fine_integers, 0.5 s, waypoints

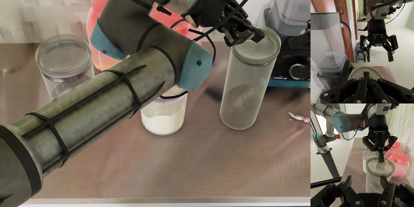R 577 -274 262, 0 82 -57, 100 0 0, 76. L 631 -204 274, 0 -82 -58, -100 0 -1, 0. Camera 12 0 861, 61 0 -79, -1 -100 -1
57731,-27413,26187,-16376,-16396,-8550,7617,63070,-20388,27391,16414,-16498,8577,0

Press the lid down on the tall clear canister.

57575,-27391,26319,-16380,-16439,-8528,7611,63019,-20375,26231,16448,-16497,8489,3
